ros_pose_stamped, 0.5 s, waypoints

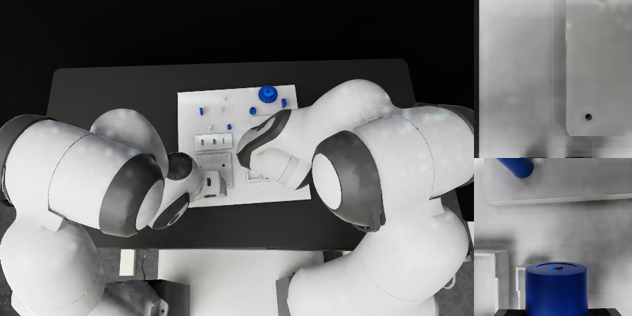R 365 -158 55, 0 21 -98, 2 -98 -21, 32. L 291 92 17, 1 0 -100, 3 -100 0, 10. Camera 15 -39 1057, 35 0 -94, -4 -100 -1
right_pose: {position: {x: 0.3646, y: -0.1575, z: 0.0547}, orientation: {x: -0.994, y: -0.012, z: 0.001, w: 0.105}}
right_gripper: {position: 0.0316}
left_pose: {position: {x: 0.2909, y: 0.0916, z: 0.0169}, orientation: {x: 1.000, y: 0.015, z: 0.005, w: 0.000}}
left_gripper: {position: 0.0100}

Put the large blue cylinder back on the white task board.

right_pose: {position: {x: 0.3634, y: -0.1568, z: 0.0396}, orientation: {x: -0.994, y: -0.012, z: 0.002, w: 0.106}}
right_gripper: {position: 0.0000}
left_pose: {position: {x: 0.2890, y: 0.0935, z: 0.0042}, orientation: {x: 1.000, y: 0.015, z: -0.001, w: -0.003}}
left_gripper: {position: 0.0125}
